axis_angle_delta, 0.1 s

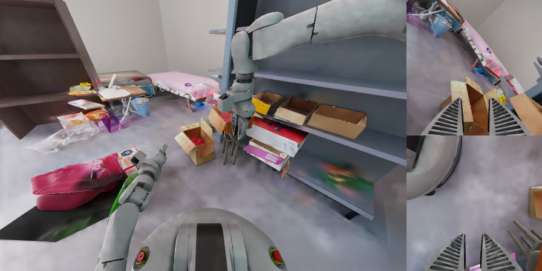R 507 -137 655, 6 -9 -99, 91 41 2, 25. L 583 253 503, 97 2 -23, 19 -65 73, 42. Base. Camera 39 24 986, 81 0 -58, 0 -100 0

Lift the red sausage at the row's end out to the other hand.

right gripper: 2.5
left position: 0.0 0.0 0.0; rotation: -0.40 0.12 0.91 0.1; gripper: 4.2
base: 0.4 0.0 0.0
